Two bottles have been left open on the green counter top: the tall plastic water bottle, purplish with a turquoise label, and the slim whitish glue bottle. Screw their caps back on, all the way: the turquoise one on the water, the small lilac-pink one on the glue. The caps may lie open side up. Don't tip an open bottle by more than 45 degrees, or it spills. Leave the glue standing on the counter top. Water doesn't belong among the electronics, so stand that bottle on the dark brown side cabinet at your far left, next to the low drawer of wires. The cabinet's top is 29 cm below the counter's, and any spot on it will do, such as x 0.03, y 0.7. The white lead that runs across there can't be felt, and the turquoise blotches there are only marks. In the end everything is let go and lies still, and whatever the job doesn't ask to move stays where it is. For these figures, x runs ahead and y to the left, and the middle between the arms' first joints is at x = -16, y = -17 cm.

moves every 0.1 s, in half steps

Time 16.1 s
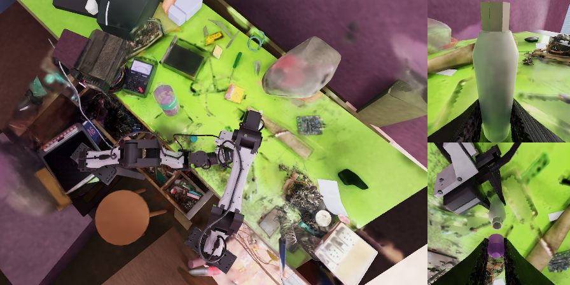C580 R531767289505600498539500592019 L532797293598512514514498401029

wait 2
R499506498
R499512498499500502490
R500520500
R504520507503500503490
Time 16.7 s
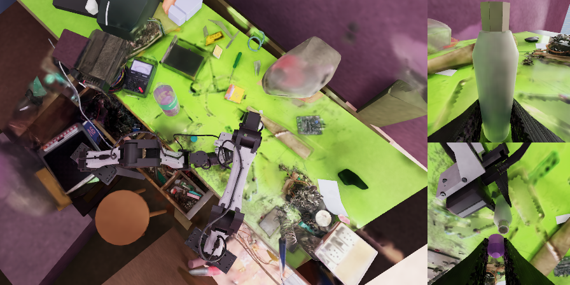C580 R531770287504600494539504592019 L532797293598512514514498401029

R505522512505500504490
R508522515508500502490
R506518514508500502490
R504510514508502502490
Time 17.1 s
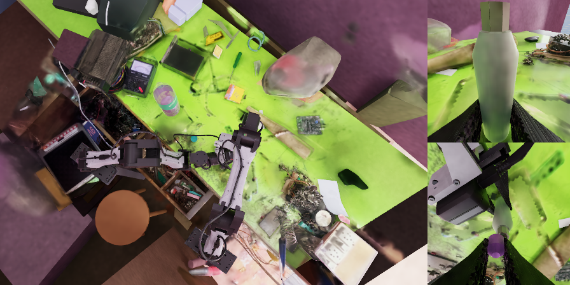C580 R531773288504600494538504592019 L532797293598512514514498401029

R503508511508502502490
R501508504
R500510500
R502506501
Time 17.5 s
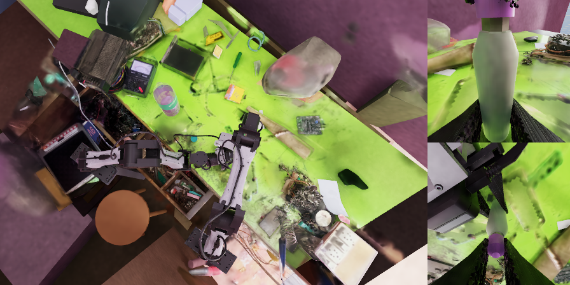C580 R531776288504600495538503592019 L532797292598512514514498401029

R501506502
R501508502 L499498504
R502506501
R502512501
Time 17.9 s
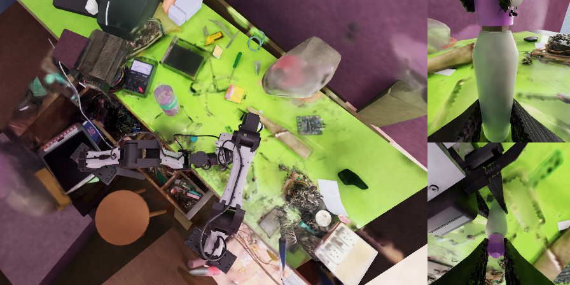C580 R531777289504600496538502592019 L532797292598512514514498401029

R500518500
R500518500
R500516500
R500516500
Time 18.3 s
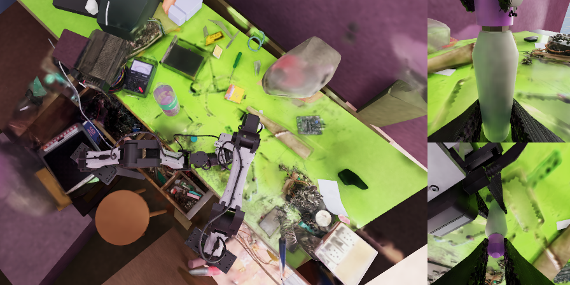C580 R531777289505600497538501593019 L532797292598512514514498401029

R500516500
R500516500
R500516500
R500518500
R500516500
R500516500
R500516500501528504490
R500516500501552504490
R502516501501574504490
R500516500501586504490
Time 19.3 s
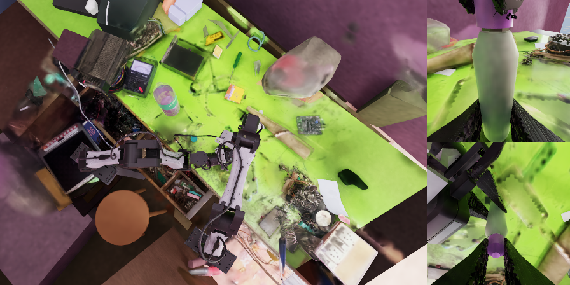C580 R531777289504600497556500583019 L532797292598512514514498401029

R500518500501594504490
R500518500501596504490
R500520500501598504490
R500520500501598504490
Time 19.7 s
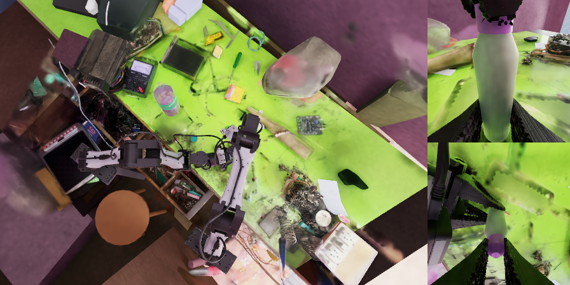C580 R530778289503600497585499553019 L532797292598512514514498401029

R501520498500600506490
R499522498500600506490
R499520498500602506490
R499520498500602506490
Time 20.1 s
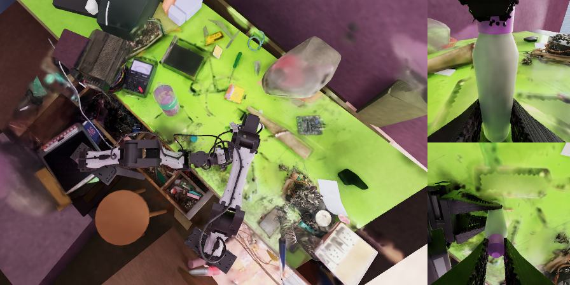C580 R529778289502600498599498512019 L532797293598512513514498401029

R499520498500602506490
R497520497500602506490
R497520497500602508490
R497520497500602508490
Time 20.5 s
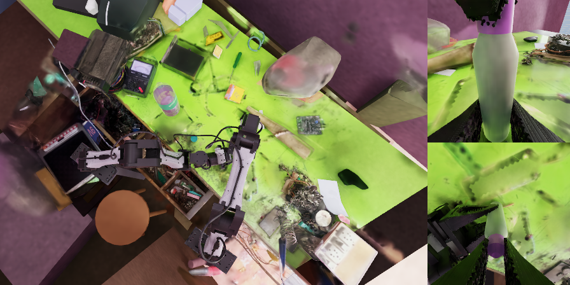C580 R529778290502600499595498470019 L532797293598512513514498401029

R497520497500604508490
R497520497500608508490
R497522497500612508490
R500500500500500500490
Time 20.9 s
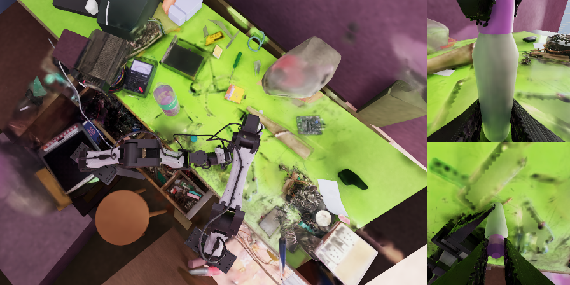C580 R529778291501600499579499439019 L532797292599512512513498401029

R500500500500500500490
R500500500500492500490
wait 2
R502502499499516502490
R502502499501530502490
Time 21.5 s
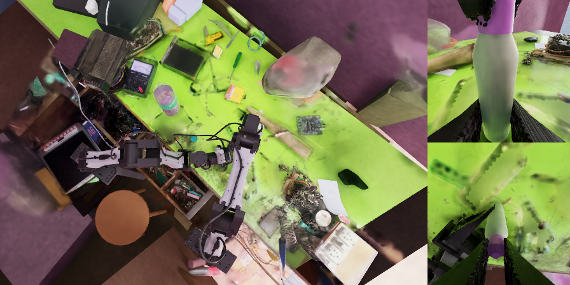C580 R529778291501600500580499440019 L532797293598512514514498401029

R502502499501544502490
R501502498501556502490
R500500500500500500490
R500500500500500500490
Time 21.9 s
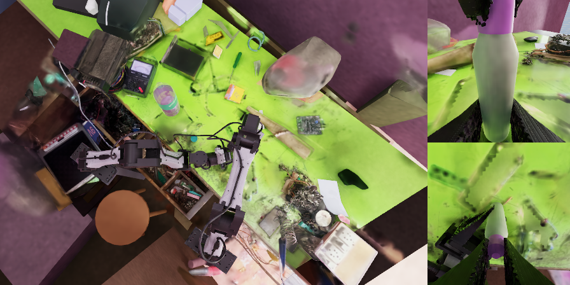C580 R529778291501600500576499435019 L532797293598512514514498401029

hold
hold
hold
R502500501500502500518 L502500501499500502533
R502500501500502500518 L502500501499500502533
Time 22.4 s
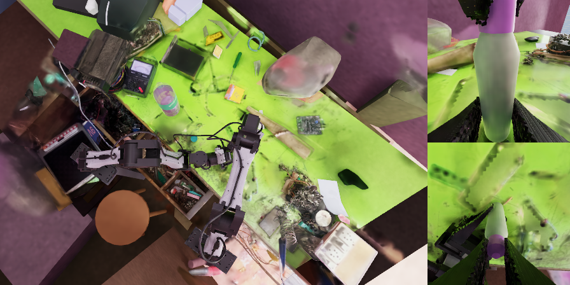C580 R529778291501600500576499435020 L532797293598512514515498401033

R502500501500502500515 L502500499499502502528
L504494493
L505490491499506496500
L503488490499506496500
R500470500 L487484488499506496491
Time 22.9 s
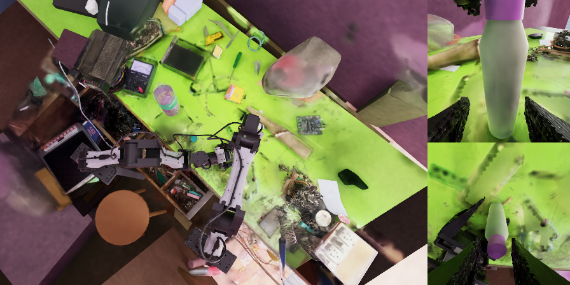C580 R529778291501600500576499435035 L532799294598514516517499401061

R498444499 L471482486499504496491
R490430507513492504500 L444478484499504498494
R482428512525484507500 L428474484498504499500
R473446509533476509500 L427474492498504506500
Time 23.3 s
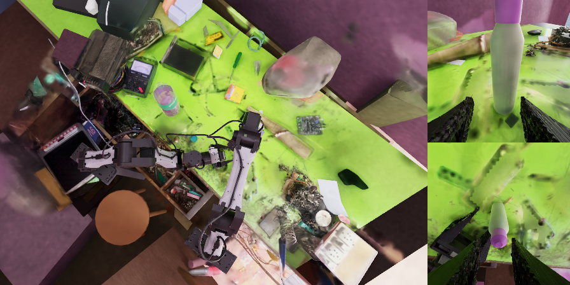C580 R528773291499600501578501437035 L523797294597518516516499401052

R465442513545470510500 L437472501497504512500
R464440523556466509500 L445478510495504517500
R469438537564466507500 L445498518494502528500
R472442542567464504518 L440524521494502536500
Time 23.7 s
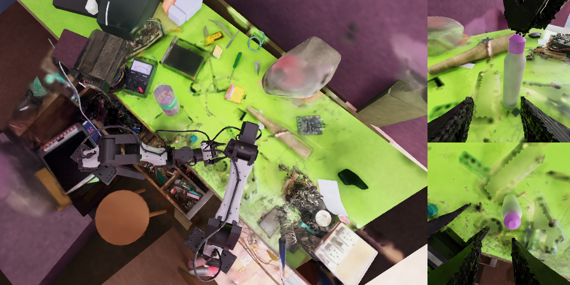C580 R522771288492599514585514449039 L515788297596522516517498402052

R474446543568464502518 L435544517493502542500
R474444541570462501509 L430554512492504545500
R474442541571462499500 L427554509491504547500
R473438538574462496500 L429550509490504545500
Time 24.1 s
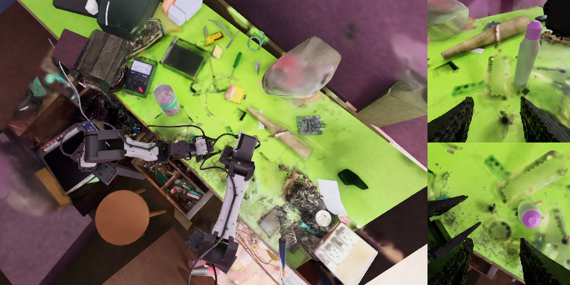C580 R518772288486595529590524464053 L507788300592536517519498402052

R471436536574460494500 L428550511490504545500
R472436534574460494500 L428552511489504547500
R471434536575460492500 L426556511489504547500
R472434542576460496500 L429556509489504549500
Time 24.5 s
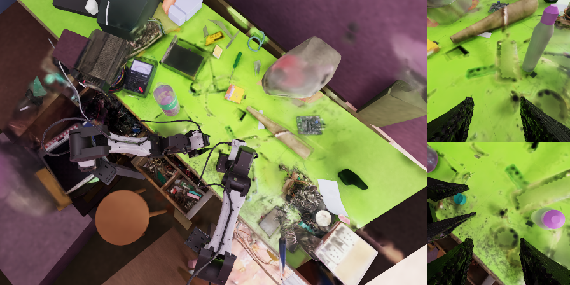C580 R512773286479586547594530487053 L498788305584552516520497402052

R470432548575460498500 L431556510489504549500
R472428548577460499500 L431552510490504549500
R469424543577458499500 L433540510490506545500
R468420533578458497500 L441528511491506541500
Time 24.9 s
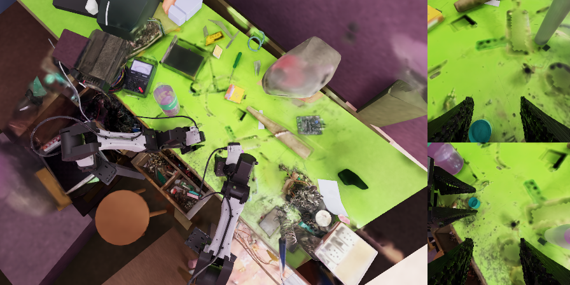C580 R508774288468574560594534508053 L488791308572568514523496403052

R465414528580458495500 L444522514493506542500
R464414532580458495500 L445522512493508542500
R465414536580458495500 L440524508492508543500
R467414537582458496500 L448524500493508533500
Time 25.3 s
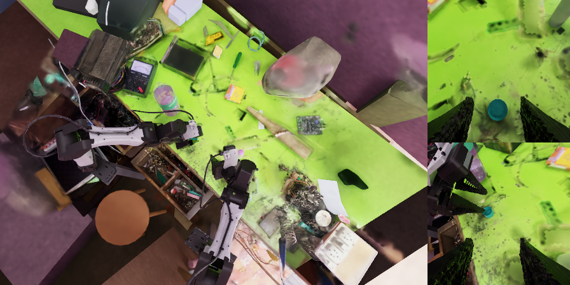C580 R503772289457557569590532529053 L481791313560579513524497403052

R467418530580456497500 L463522492494508523500
R464426519576456496500 L477520485496508515500
R462432510574456496500 L487516486497508512500
R464432511574458496500 L493512490498508508500
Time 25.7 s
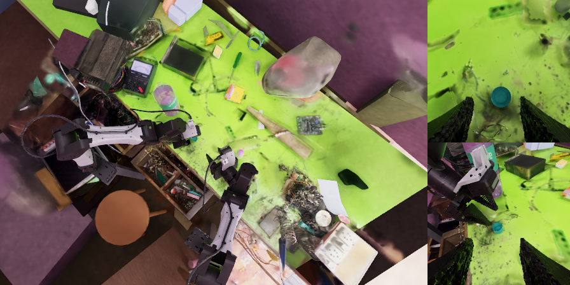C580 R499769291446541573584526548053 L478792313556582511524497403052

R469430516576460496500 L494510490498508506500
R472426519575462498500 L498508491499506504500
R471424515573462498500 L500506494
R466426501571460497500 L501506496
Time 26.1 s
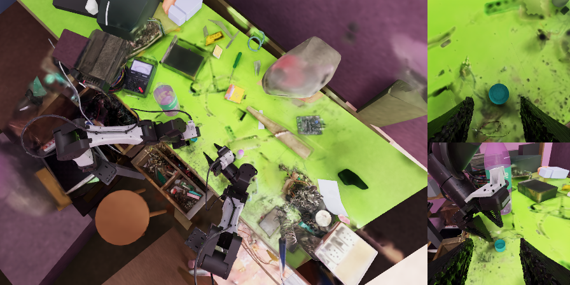C580 R495768295433520572574514565053 L477792312554583509521497402052

R463430490568460494500 L501506498
R466438482556468493500 L501506498
R470444475548472491500 L501506498
R473448472542476491500 L501506498
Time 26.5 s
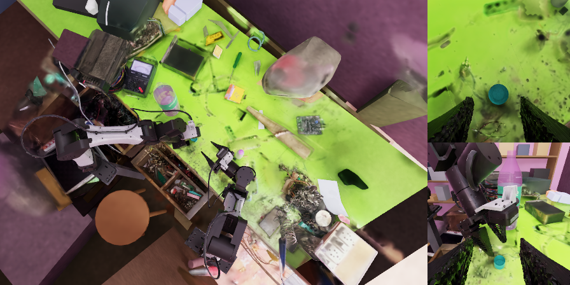C580 R493764295425506566566502575053 L478792312555583509521497402052

R473462472536478489500 L501506498
R473472470532478490500 L498508499
R473476470530480490500 L498508499
R475478472527482491500 L498508499
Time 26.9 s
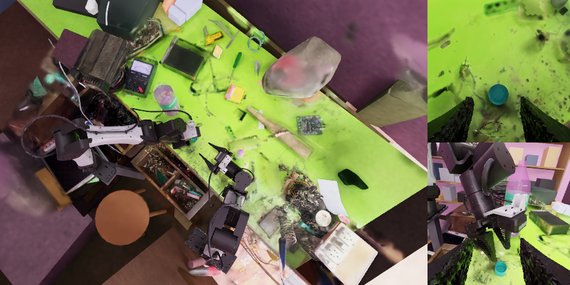C580 R491763293421502561561494579053 L478792312555583509521497402052

R479476478523486492500 L498506499
R483476481519488493500 L498506499
R486480484516490494500 L498506499
R487482486514492496500 L500506500
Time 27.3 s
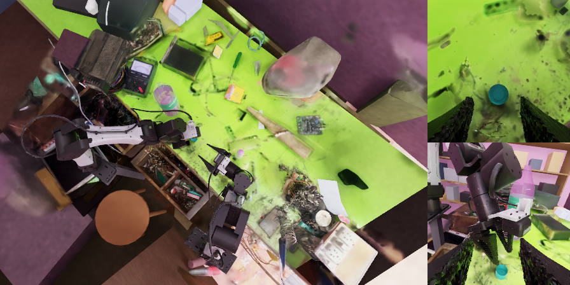C580 R490762292419500559559490580053 L478792312555583509521497402052

R487484488512492495500 L500506500
R491486489511494497500 L500506500
R494490492509496496500 L500504500
R497492495507498498500
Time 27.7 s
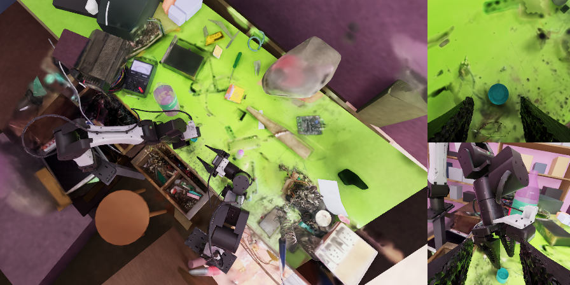C580 R488761290417500556555485582053 L477793312554584509521497402052

R499496498
hold
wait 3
L502506501
L502514501
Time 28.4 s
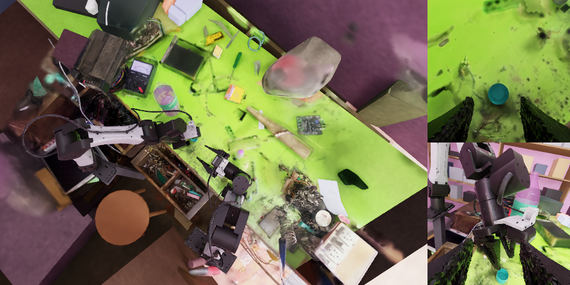C580 R488761290417500556555485582053 L477793311554584509521497402052

L504524499
L508530500
L510532501
L508530500
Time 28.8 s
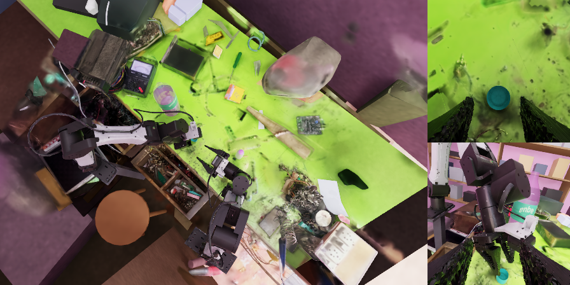C580 R488761290417500556555485582053 L478798312553584509521497402052

L504526499
L502518499
L501516498
L501518498
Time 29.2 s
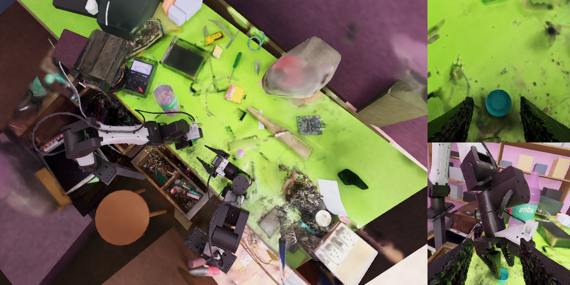C580 R488761290417500556555485582053 L479800312554584509521497402052

L501524498
L501528498
L499522498
L497514497
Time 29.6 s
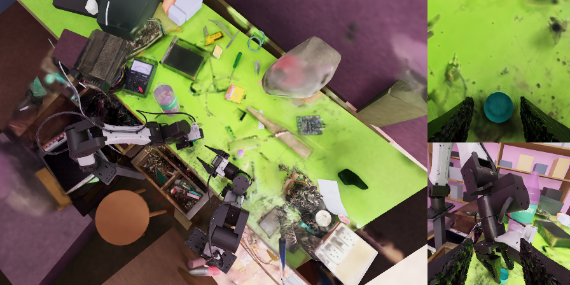C580 R488761290417500556555485582053 L480803312553584509521497402052

L497508497
L497506497
L497506497
L495508496
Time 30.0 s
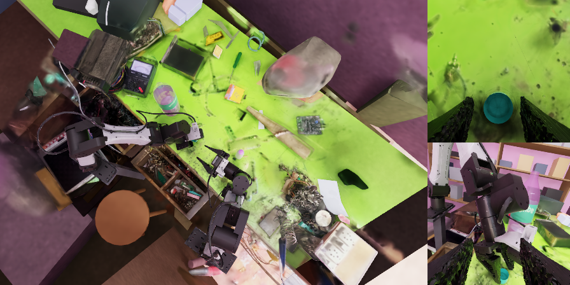C580 R488761290417500556555485582053 L480803312554584509521497402052

L495506496
hold
hold
L501496502
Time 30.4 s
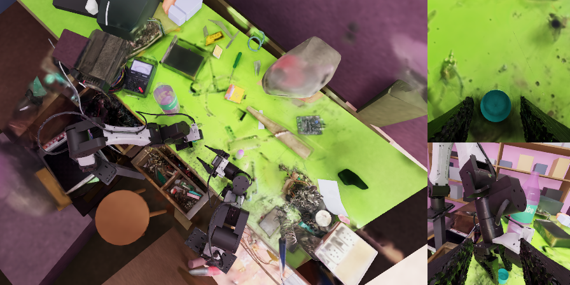C580 R488761290417500556555485582053 L479804311554584508521496402052

hold
hold
hold
L499498502500500500460
L499498502500500500460
